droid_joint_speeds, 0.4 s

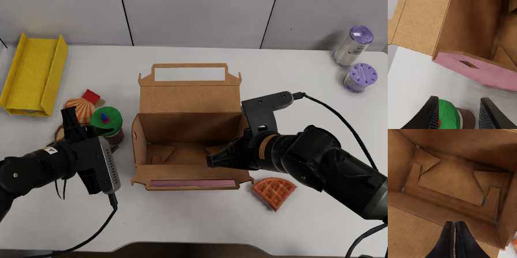R joints 45 76 -59 -3 48 32, 240 -74 246, 36 36 -86, 34 -91 -24, 0. L joints -14 61 -34 -44 29 101, 264 169 231, 58 -48 -66, -81 -27 -51, 29. Camera 10 5 863, 40 -1 -91, 0 -100 1

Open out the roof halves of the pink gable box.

[0.17, -0.11, 0.20, -0.13, -0.08, 0.24, 1.00, 0.17, 0.34, -0.25, 0.09, -0.03, -0.36, 0.70]
